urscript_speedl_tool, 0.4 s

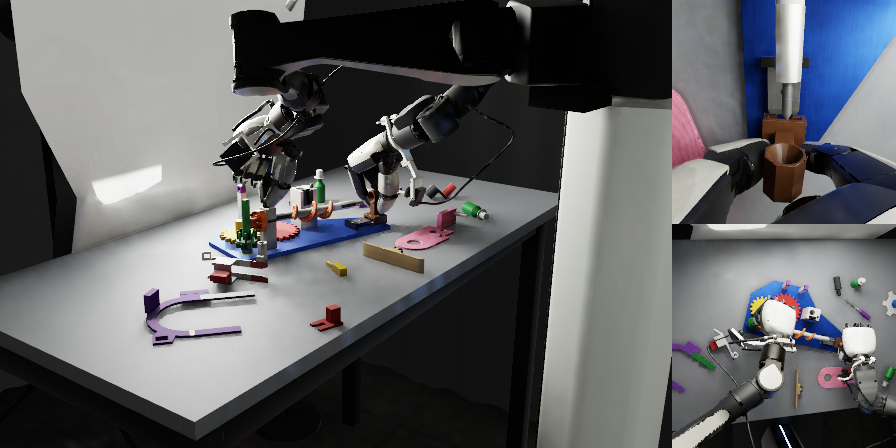R 82 450 1502, -1 100 0, -62 0 78, 13, tips -13 -91 78, -13 -52 82, -23 -74 14, -41 -74 7, -58 -73 -5. L -120 393 1350, 10 99 2, -59 5 80, 9, tips 14 -88 75, 14 -53 75, 18 -72 14, 35 -73 4, 53 -71 -3. Camera 492, 0 31 95, 100 0 0

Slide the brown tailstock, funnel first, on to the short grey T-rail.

speedl(in_tool([0.022, -0.002, -0.002, 0.00, 0.05, 0.00]), a=5) # right
rq_move(255) # right
set_thumb([0.000, 0.000, 0.000]) # right
set_index([0.000, 0.000, 0.000]) # right
set_middle([0.000, 0.000, 0.000]) # right
set_ring([0.000, 0.000, 0.000]) # right
set_little([0.000, 0.000, 0.000]) # right
speedl(in_tool([0.000, 0.000, 0.000, 0.00, 0.00, 0.00]), a=5) # left
rq_move(255) # left
set_thumb([0.000, 0.000, 0.000]) # left
set_index([0.000, 0.000, 0.000]) # left
set_middle([0.000, 0.000, 0.000]) # left
set_ring([0.000, 0.000, 0.000]) # left
set_little([0.000, 0.000, 0.000]) # left
